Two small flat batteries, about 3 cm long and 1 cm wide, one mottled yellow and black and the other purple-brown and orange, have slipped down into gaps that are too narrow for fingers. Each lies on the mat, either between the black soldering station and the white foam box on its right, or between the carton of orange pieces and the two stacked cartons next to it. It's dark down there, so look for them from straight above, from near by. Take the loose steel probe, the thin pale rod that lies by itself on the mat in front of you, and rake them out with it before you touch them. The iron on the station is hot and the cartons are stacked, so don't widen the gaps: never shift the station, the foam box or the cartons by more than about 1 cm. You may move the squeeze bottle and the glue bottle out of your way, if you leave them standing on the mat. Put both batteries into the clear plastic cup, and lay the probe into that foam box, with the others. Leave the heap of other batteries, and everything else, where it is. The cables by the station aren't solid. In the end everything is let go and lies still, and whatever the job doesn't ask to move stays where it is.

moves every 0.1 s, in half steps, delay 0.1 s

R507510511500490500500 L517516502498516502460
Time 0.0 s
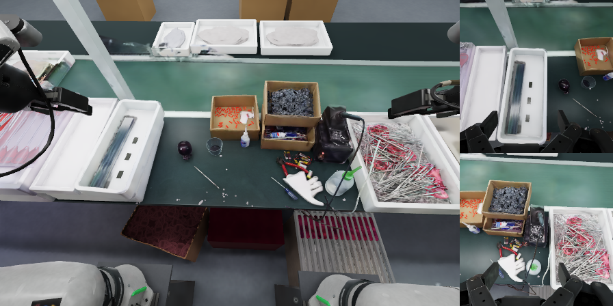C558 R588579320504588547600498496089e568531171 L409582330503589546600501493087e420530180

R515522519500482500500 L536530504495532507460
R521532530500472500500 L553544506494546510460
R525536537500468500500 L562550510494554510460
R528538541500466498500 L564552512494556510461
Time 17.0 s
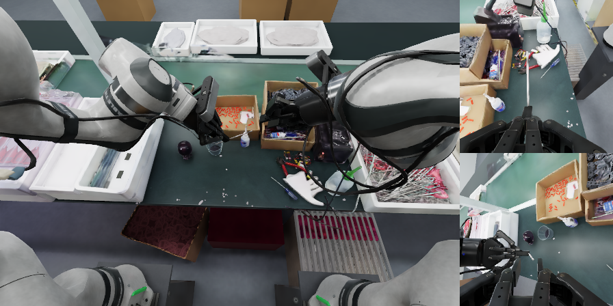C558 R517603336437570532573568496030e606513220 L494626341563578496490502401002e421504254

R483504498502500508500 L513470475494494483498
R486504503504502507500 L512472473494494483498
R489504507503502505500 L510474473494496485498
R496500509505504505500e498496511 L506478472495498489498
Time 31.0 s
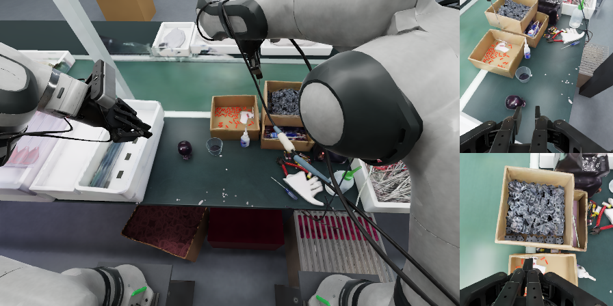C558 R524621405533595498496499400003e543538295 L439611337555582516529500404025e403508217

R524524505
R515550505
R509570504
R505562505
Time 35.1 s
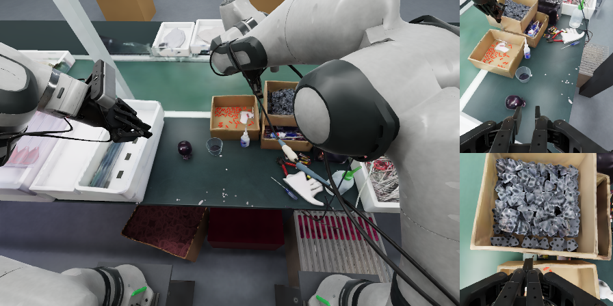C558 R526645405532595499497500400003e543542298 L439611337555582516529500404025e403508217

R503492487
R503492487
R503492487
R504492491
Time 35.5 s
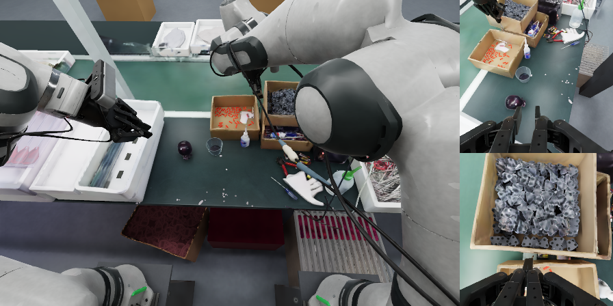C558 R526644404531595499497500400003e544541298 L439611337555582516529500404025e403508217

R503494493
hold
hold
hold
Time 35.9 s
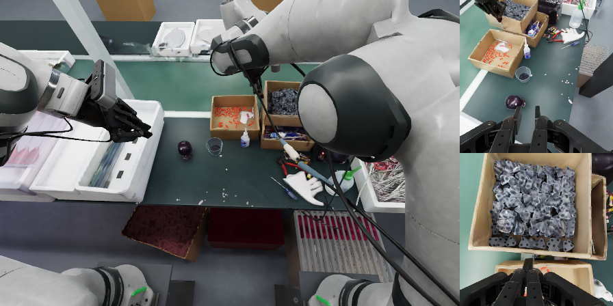C558 R526644403531595499497500400003e544540297 L439611337555582516529500404025e403508217

R501502504
R501502504
R501502504
R501502504
R501502504
R501502504
R501502504
R499504504
R499508504
R498508502
R498508500
R498508490
R498508480
R499506469
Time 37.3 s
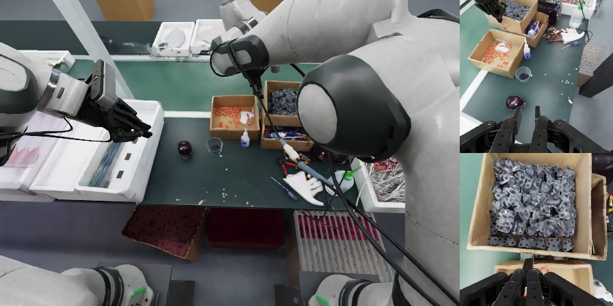C558 R526645403532595499497500400003e544540296 L439611338555582516529500404025e403508217

R499500461
R500498453
R500498445
R499498443
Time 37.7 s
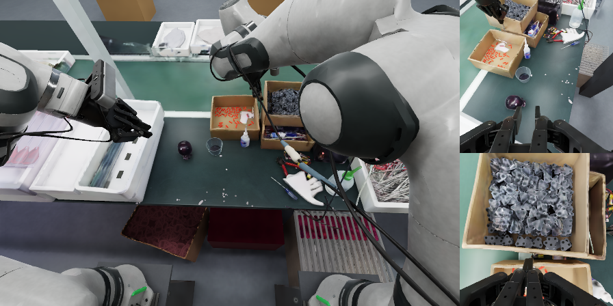C558 R526645401532595501497502400003e543538295 L439611338555582516529500404025e403508217

R498498439
R499498434494502499497
R498498429492502500497
R497498425492502500497
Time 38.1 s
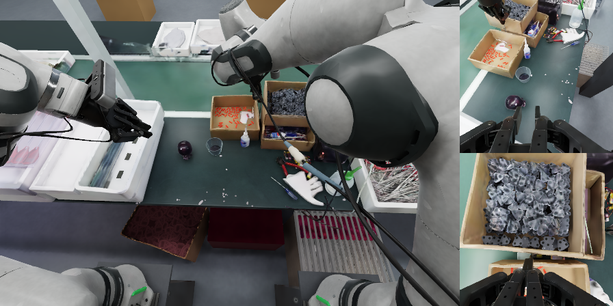C558 R526645399532595503498504400003e544535293 L439611337555582516529500404025e403508217

R497498431492502500497
R499498443494502499497
R501498452
R500498457
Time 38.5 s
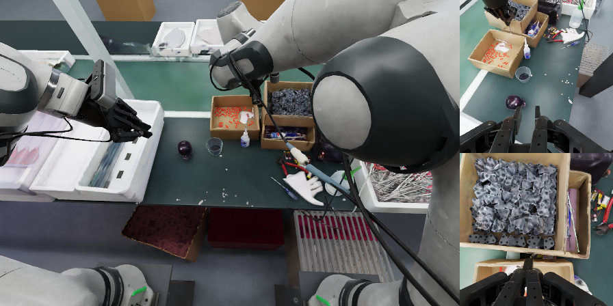C558 R525645392533595501497501400003e544531290 L439611338555582516529500404025e403508217

R501498461
R501498467
R500498473
R501498479
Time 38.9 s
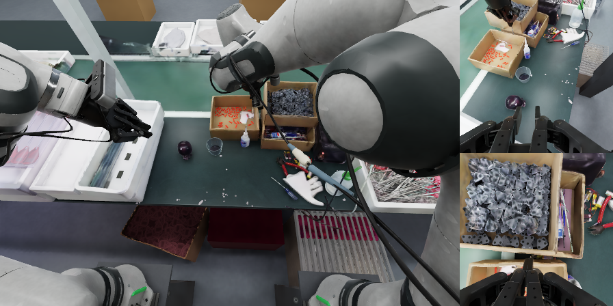C558 R525645390533595500497501400003e544530288 L439611338555582516529500404025e403508217

R500498482
R500498484
R500498484
R501498485
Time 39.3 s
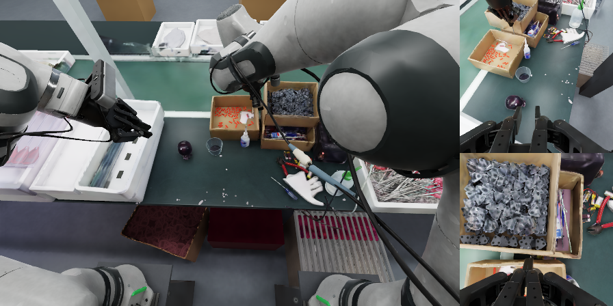C558 R525645389533595500497501400003e544529288 L439611337555582516529500404025e403508217

R499498488
R498498492
hold
hold
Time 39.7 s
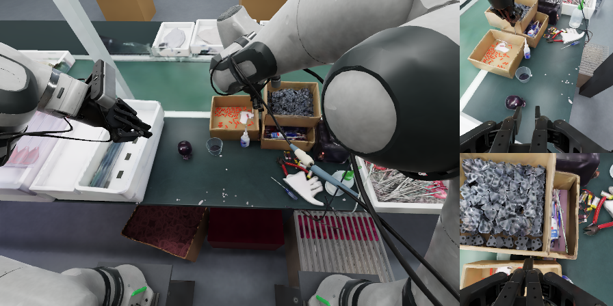C558 R525645387533595499497500400003e545528287 L439611337555582516529500404025e403508217

R499498504
R499498504
R499498506
R501498506
R501498506
R499500504
R499500504
R497500505
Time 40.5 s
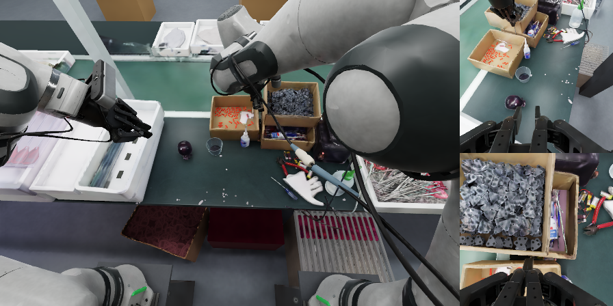C558 R525644387532595499497500400003e545528287 L439611337555582516529500404025e403508217

R497500505
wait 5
R500504492
R498504482
R498504472
R497504462
R500502455
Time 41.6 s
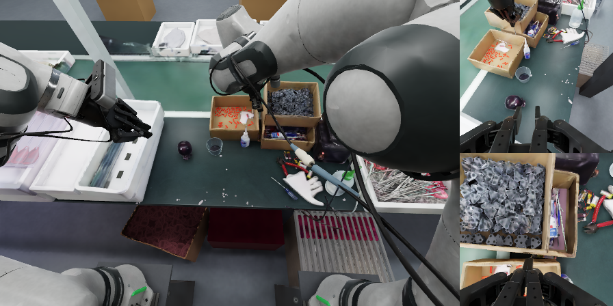C558 R524645386532595499497500400003e545528287 L439611337555582516529500404025e403508217

R501500449
R501500442
R500500438
R500500436
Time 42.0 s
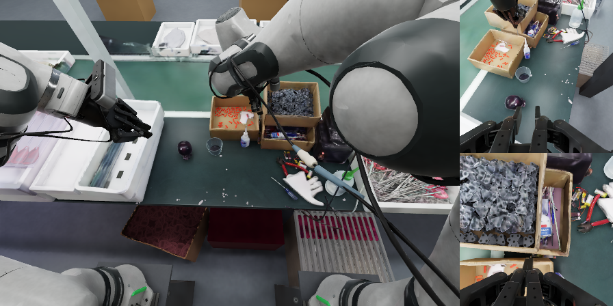C558 R524645382532595498496499400003e545526285 L439611337555582516529500404025e403508217

R502500436
R502500438
R502500438
R505500439
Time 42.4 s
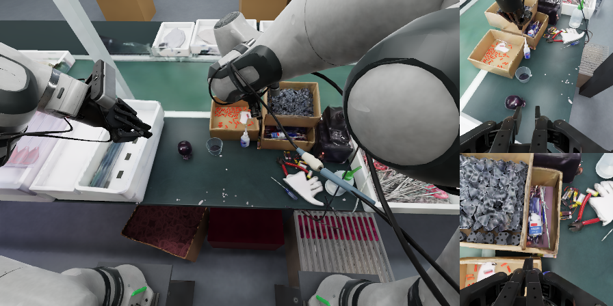C558 R523645376532595498496499400003e546523281 L439611337555582516529500404025e403508217

R505500439
R505500439
R505500439
R507500439
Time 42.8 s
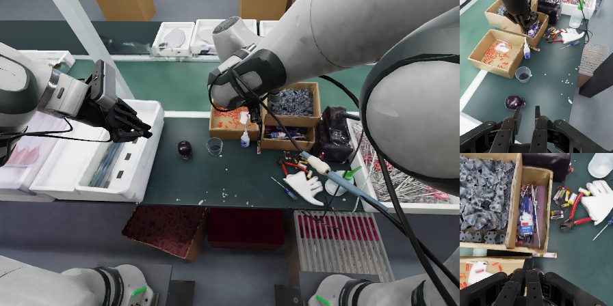C558 R522645370532595498496499400003e547520278 L439611337555582516529500404025e403508217

R507500439
R507500441
R508500445
R507500451
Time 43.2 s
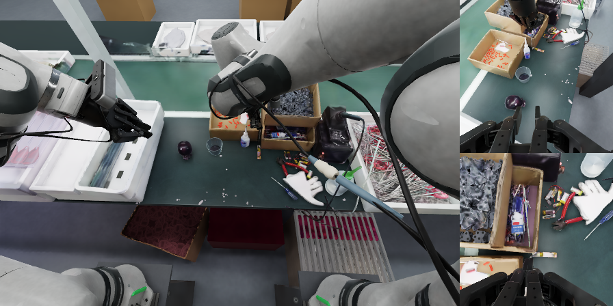C558 R522645364532595498496499400003e547518275 L439611337555582516529500404025e403508217

R510500461
R508500465
R509500467
R508500465
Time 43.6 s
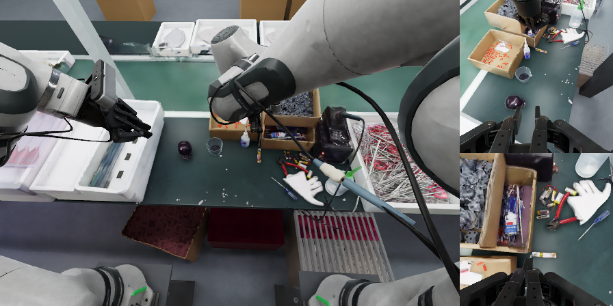C558 R522645361532595497496499400003e548516273 L439611337555582516529500404025e403508217

R506500464
R507500468
R506500474
R508500480
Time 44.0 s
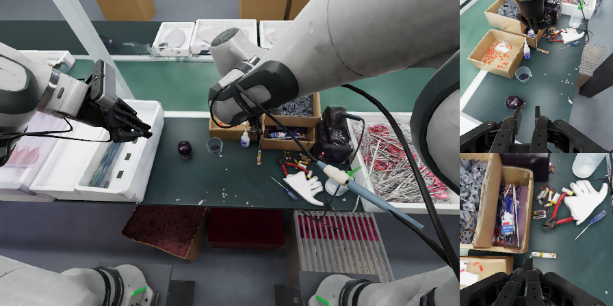C558 R522645359532595497496499400003e549516272 L439611337555582516529500404025e403508217

R509500484
R507500484
R507500484
R507500486
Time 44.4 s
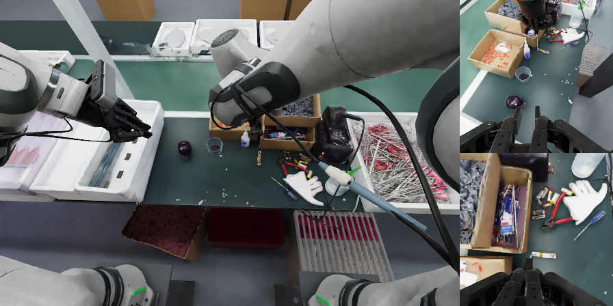C558 R522645358532595498497500400003e549515271 L439611337555582516529500404025e403508217

R508500488
R507500494
R504500499
R503500503
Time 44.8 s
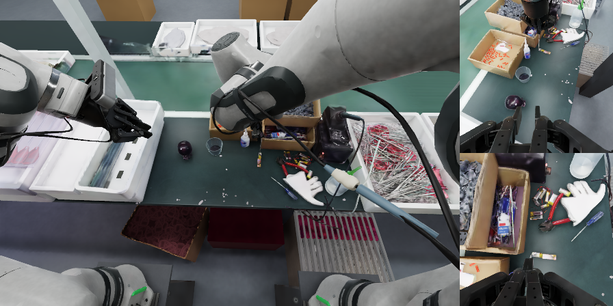C558 R523645356532595499497500400003e549514270 L439611337555582516529500404025e403508217

R501500506
R501500506
R501500506
R499500506
R499500504
R499500504
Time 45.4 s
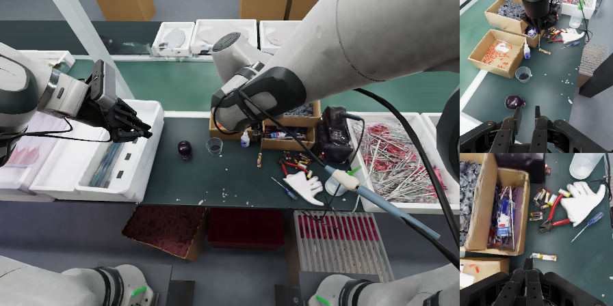C558 R523645356532595499496500400002e549514269 L439611337555582517529500404025e403508217

R497500503
R497500503
R497470503 L511488502498496502500
R495440505 L519476504497494503500
R497412505 L528462504495490503500
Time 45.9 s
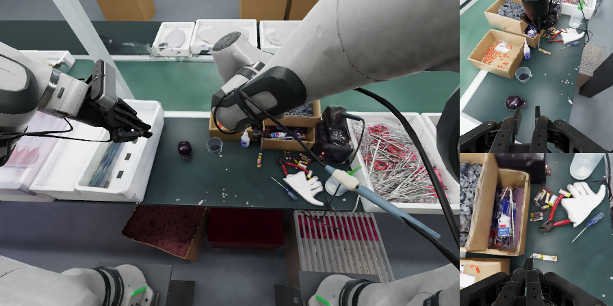C558 R523642357532595500496501400002e550513268 L441609337554582517530500405025e404508216

R498418500 L522466505497490503500
R499410494496496501498 L524474507495486505500
R500408492493496504498 L528484506491484506500
R498400490493494504498 L533490509490480509500
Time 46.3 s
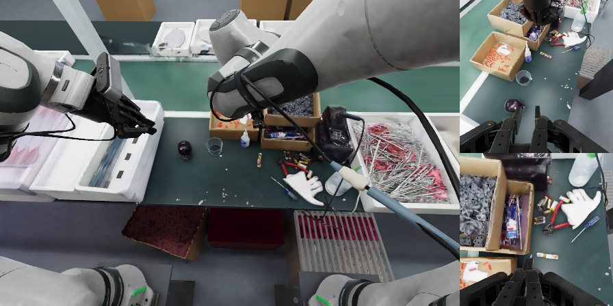C558 R523630359533594501497502400002e552511264 L445606337552584518535498406025e405509213

R495422489491496504498 L525496511491484506500
R501420485486490509498 L530498514494482508500
R507420484479482515498 L536498514492480508500
R513412485475478518498 L547500516492478508500
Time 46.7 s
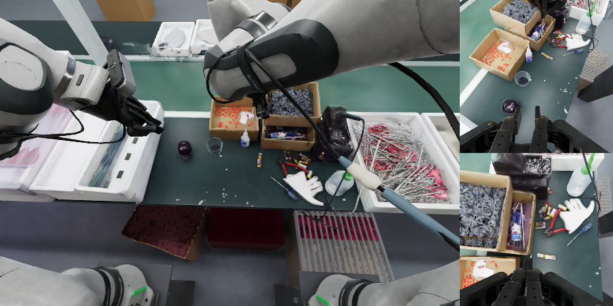C558 R524620358532595500500499400002e555509260 L450606337549585518541496409025e407508213

R538424485472472523498 L566504518490474510500
R560440484469468528498 L581506521488470511500
R548464485476476522498 L566508520490478509500
R558480483476476522498 L568508521489478507500
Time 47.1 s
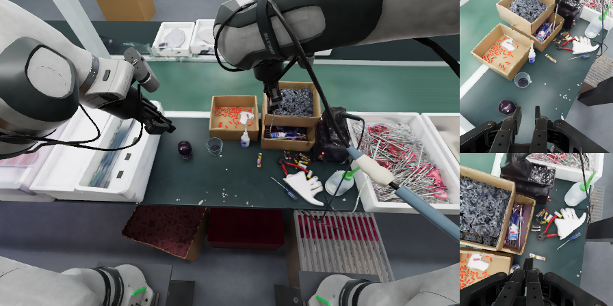C558 R532610358524597493514489402002e559507257 L459606337542589520552495415025e410508214

R561490478474472522498 L571508525489478507500
R556494477474474522498 L569506525489480505500
R566494477474474522498 L576506526489480507500
R573492477475472524498 L578506527489478507500
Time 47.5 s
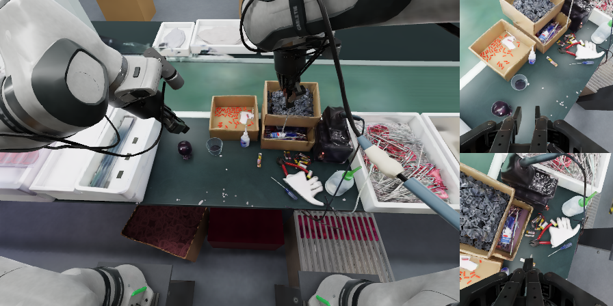C558 R544610357519597484528479406002e562507257 L468607338537591520561492421025e414507217

R571492478477474524498 L576508528489478507500
R575490479477472526498 L576508528490478509500
R575490479475472526498 L575510530490478510500
R571488480477474526498 L571508531490480510500
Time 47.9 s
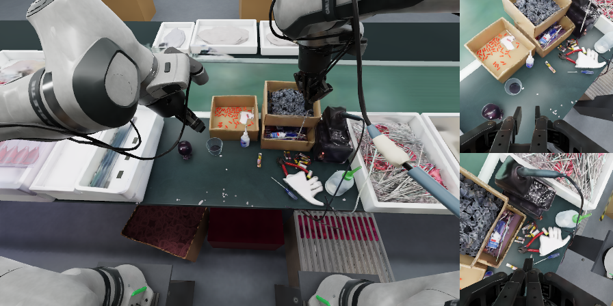C558 R557610355514596477540473412002e565507258 L477607338533593519568491428025e417505221

R572488484477474526498 L573508533490478510500
R573490489475472526498 L575508532490478509500
R568494493477472524498 L573508533490478509500
R569498499475472524498 L577508532490478509500
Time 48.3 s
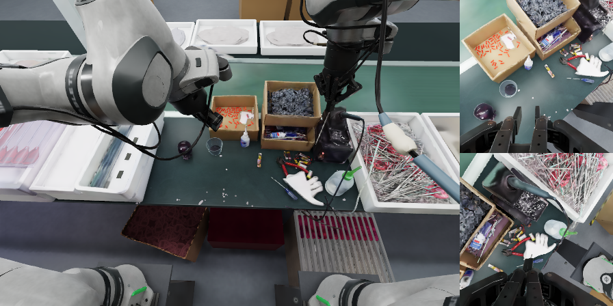C558 R571608351509594468553468421002e567507259 L487608340527595518576491436025e422504227

R572500500475472526498 L579510531488478509500
R568500503475474526498 L576508528488480509500
R573500504475474526498 L578508527487480507500
R575498505475474526498 L580508525485478507500
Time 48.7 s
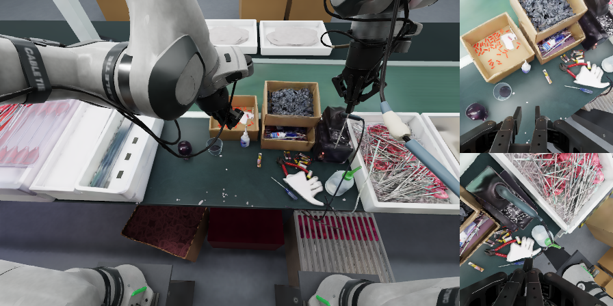C558 R584608349506591459565465433002e569509264 L497609341521596518582492444025e426504234

R571498506477474526498 L577508523485478507500
R575498505477474526498 L577510523486478509500
R579498506477472526498 L575514524486478509500
R577498507477474524498 L571514523485480507500
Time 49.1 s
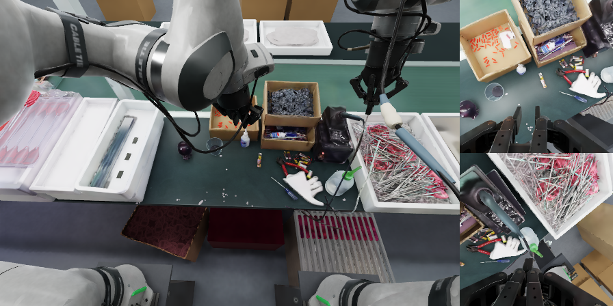C558 R597608348503587450576466445002e571513272 L506610342516598515588493453025e429504243

R583498506476472522498 L567520524485478507500
R588498507476470522498 L563526525485478507500
R586498507476472520498 L559528524486478509500
R590498506476472520498 L556540522487480507500
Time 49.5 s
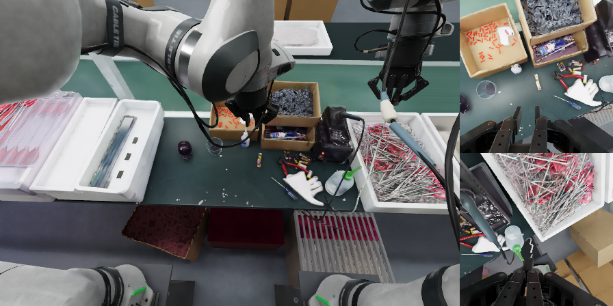C558 R611608346502580441586468461002e575518280 L515613343511599511593494464025e431505254

R594498505476470522498 L554548521489482507500
R590500506478472521498 L552554519491484506500
R592500508476472522498 L544564514491486506500
R594500507476470522498 L538570514491488506500
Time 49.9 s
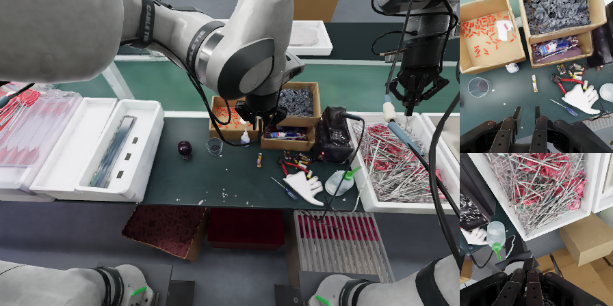C558 R623608345504575434592472474002e578524287 L519620344508599509596495471025e433507263

R588502509476472522498 L532568513493490506500
R588512507475470524498 L524578517495490505500
R588522507473468525498 L520588518495490503500
R566524510478474521498 L519574520498490502500
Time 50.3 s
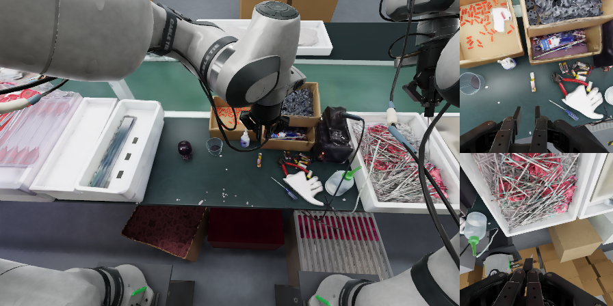C558 R638609343508566426597479492002e583532294 L521631343505600504597497476025e435511272

R554544510480478519498 L519574520498492502500
R545560510482478519498 L519572520498492502500
R543568509484480518498 L519570520500492502500
R533582509486482518498 L519574520500492502500
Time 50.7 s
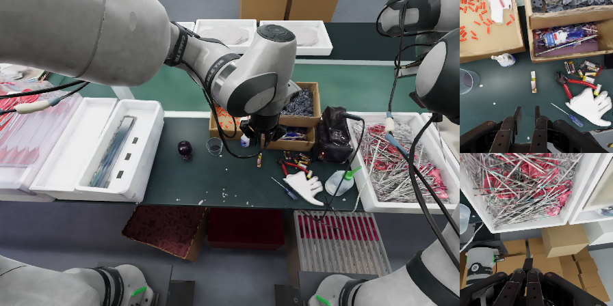C558 R645617343512560421599485503002e586540300 L521640343503600502598497480025e437514278

R523592511489484517498 L517576521500492502500
R516602515491484516498 L517578521500490502500
R509578514495488513498 L517562521500492502500
R507578515494488512498 L517562521500494502500
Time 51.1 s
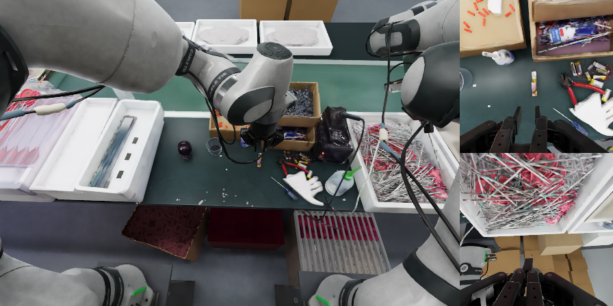C558 R647629343514556418599490510002e587547304 L520649343502600500599498483025e439518283

R507582515494488512498 L517564521500494502500
R507590513495486513498 L517568521503494503500
R507578513495490513498 L517562519503494503500
R507574511494490512498 L517560519503494503500
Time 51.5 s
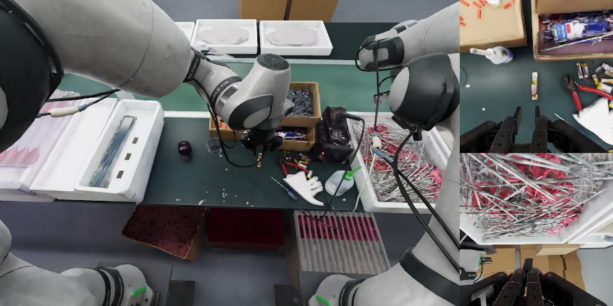C558 R647640343516553417599493515002e588553306 L521656343501600499599499486025e441521286

R507564513496492511498 L517554519502494502500
R507558513498492511498 L515548519
R507552513498492511498 L515544519
R507546511498494511498 L513540520505498503500
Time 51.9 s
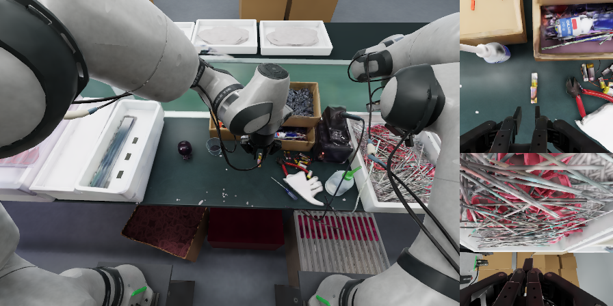C558 R647646343518552416598495518002e588558308 L521660343501600498599499488025e442523289

R505540511500496510498 L513536520
R505536511500496510498 L512534518505498503500
R505534511500496510498 L514532517
R505534511500496510498 L512532518
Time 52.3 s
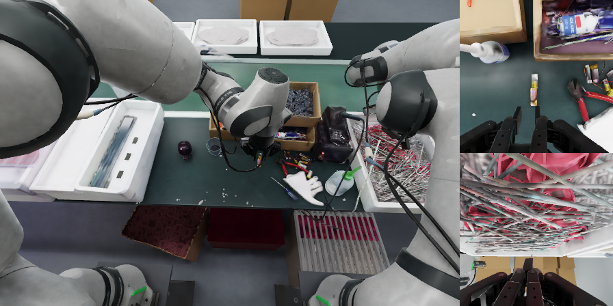C558 R647650343518551416598497519002e588561309 L521663343500600498599499489025e443525290

R504534509500496508498 L512532518504498501500
R504530509502496508498 L510528518
R504524509502496508498 L510526518
R504518509502498508498 L510522518
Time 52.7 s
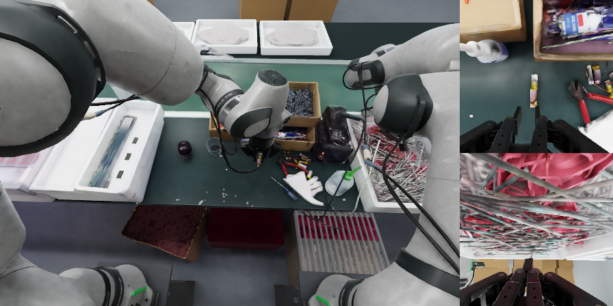C558 R647652343519550416598497520002e589562309 L521664343501600498599499489025e444525291

R502514510502498508498 L512520518
R502514508502498508498 L512518518
R502514508502498508498 L512520518
R503512505501500506498 L511518514
